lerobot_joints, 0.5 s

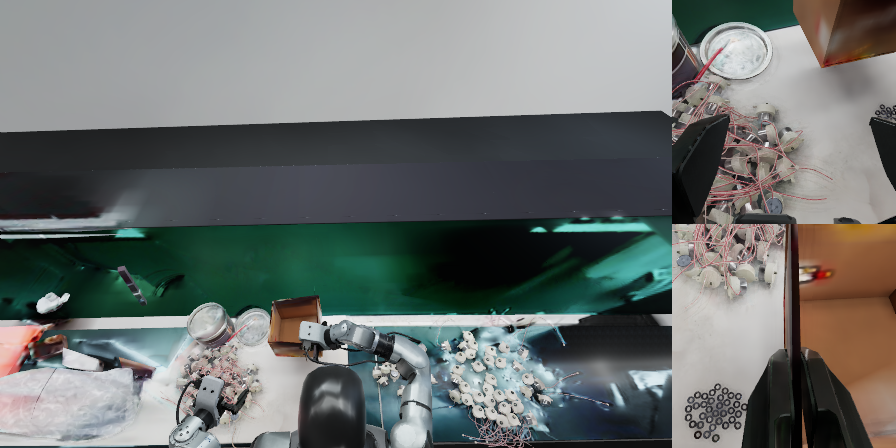R joints -85 -29 54 -2 56 50 28, 265 109 172, 2 77 -64, 100 -5 -3, 4. L joints 16 38 76 -51 -13 78 -84, 153 287 196, 76 -27 -59, -31 -95 3, 82. Camera -42 -5 1072, 66 1 -75, 0 -100 -2
{"right_j1.pos": -85.4, "right_j2.pos": -29.1, "right_j3.pos": 53.7, "right_j4.pos": -1.7, "right_j5.pos": 55.8, "right_j6.pos": 49.6, "right_j7.pos": 28.3, "right_grip.pos": 5, "left_j1.pos": 15.5, "left_j2.pos": 38.2, "left_j3.pos": 76.1, "left_j4.pos": -51.1, "left_j5.pos": -13.2, "left_j6.pos": 78.2, "left_j7.pos": -84.0, "left_grip.pos": 100}

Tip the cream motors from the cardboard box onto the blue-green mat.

{"right_j1.pos": -84.8, "right_j2.pos": -28.7, "right_j3.pos": 53.6, "right_j4.pos": -1.2, "right_j5.pos": 54.9, "right_j6.pos": 48.6, "right_j7.pos": 27.7, "right_grip.pos": 0, "left_j1.pos": 15.5, "left_j2.pos": 38.2, "left_j3.pos": 76.1, "left_j4.pos": -51.1, "left_j5.pos": -13.2, "left_j6.pos": 78.2, "left_j7.pos": -84.0, "left_grip.pos": 100}
